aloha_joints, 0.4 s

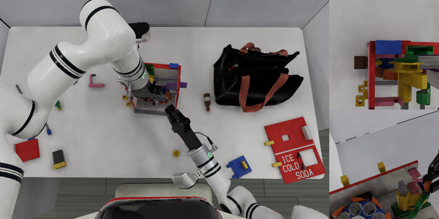R joints 1 118 -160 -45 41 -69 273, 329 -27 164, 82 56 12, 6 -29 96, 17. L joints -76 -101 105 63 113 103 -229, 352 35 218, -4 -14 -99, -10 -99 14, 11. Camera 147 -11 866, 25 0 -97, -1 -100 0
[-1.318, -1.766, 1.828, 1.108, 1.967, 1.794, -4.000, 0.19, 0.023, 2.067, -2.792, -0.789, 0.720, -1.209, 4.772, 0.29]

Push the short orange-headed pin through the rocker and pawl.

[-1.335, -1.766, 1.833, 1.077, 1.976, 1.783, -3.985, 0.00, 0.023, 2.067, -2.792, -0.789, 0.720, -1.209, 4.772, 0.27]
